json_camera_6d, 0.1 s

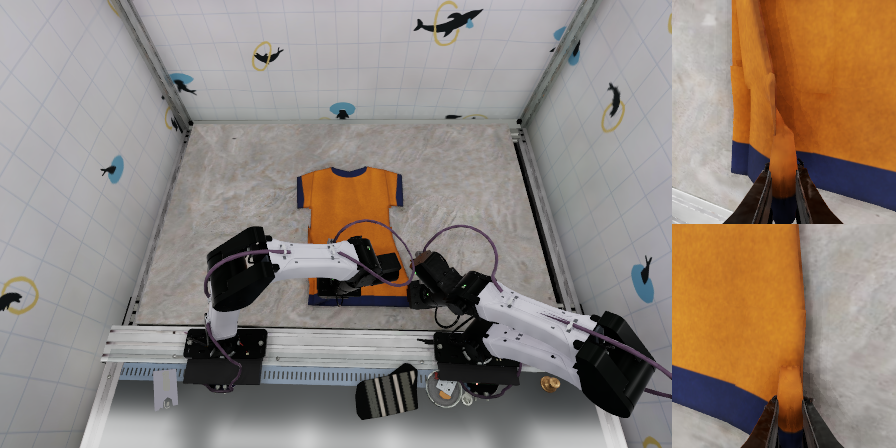R 198 181 952, -27 19 94, 96 -1 28, 11. L -17 161 934, -30 30 91, 95 7 30, 11. Camera 949, -3 -49 -87
{"right": {"position": [0.198, 0.181, 0.952], "rotation": [-0.062, -0.981, 0.185, 0.961, -0.008, 0.278], "gripper": 0.011}, "left": {"position": [-0.017, 0.161, 0.934], "rotation": [-0.028, -0.952, 0.305, 0.953, 0.066, 0.296], "gripper": 0.011}}

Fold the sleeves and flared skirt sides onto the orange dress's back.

{"right": {"position": [0.198, 0.181, 0.953], "rotation": [-0.062, -0.981, 0.185, 0.961, -0.008, 0.278], "gripper": 0.000}, "left": {"position": [-0.022, 0.164, 0.931], "rotation": [-0.022, -0.947, 0.319, 0.945, 0.085, 0.316], "gripper": 0.000}}
